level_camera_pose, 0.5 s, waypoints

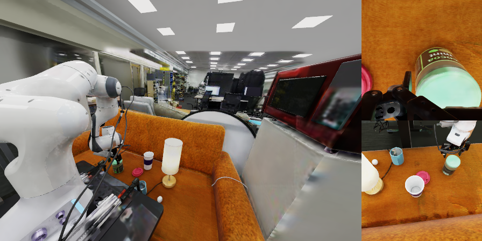R -513 708 690, 2 100 -2, -97 2 23, 88. Camera 817, 3 35 94, 100 -10 0
R372677423502600498403502523088

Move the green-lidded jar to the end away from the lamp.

R373685431501600498403502522088
